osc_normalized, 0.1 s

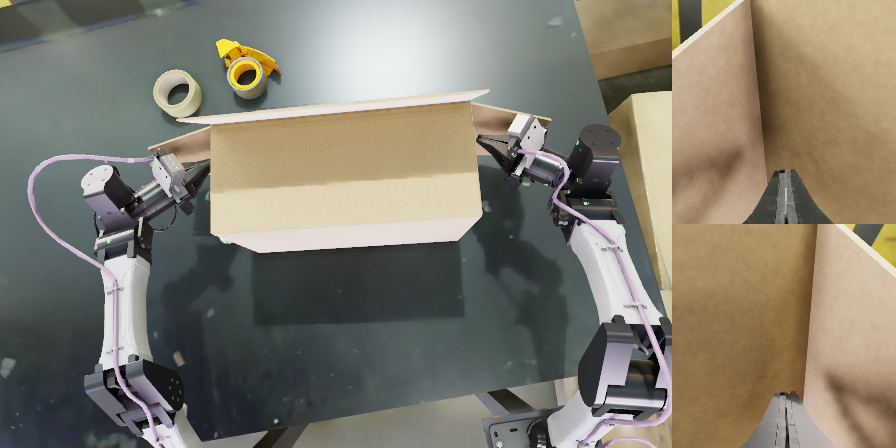R 549 -292 208, 66 72 -22, 73 -68 -1, 0. L 616 213 210, 45 -87 -22, -89 -46 1, 0. Camera 295 -74 1042, 19 8 -98, -18 -98 -12

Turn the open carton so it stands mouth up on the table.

[0.002, -0.002, -0.002, 0.000, 0.000, 0.000, 1.00, 0.001, -0.003, 0.002, -0.002, 0.005, -0.001, 1.00]
